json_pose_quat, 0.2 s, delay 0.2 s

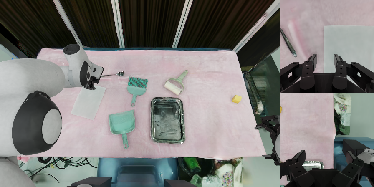R 265 -434 298, -1 1 -100, -100 -2 1, 85. L 602 285 22, 0 0 -100, -98 22 0, 37. Camera 195 -17 850, 39 2 -92, 4 -100 -1
{"right": {"position": [0.265, -0.434, 0.298], "rotation": [0.003, 0.713, -0.701, -0.007], "gripper": 0.085}, "left": {"position": [0.602, 0.285, 0.022], "rotation": [0.001, 0.625, -0.781, 0.002], "gripper": 0.037}}

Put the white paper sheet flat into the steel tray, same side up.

{"left": {"position": [0.603, 0.285, 0.017], "rotation": [-0.001, 0.625, -0.781, -0.001], "gripper": 0.000}}
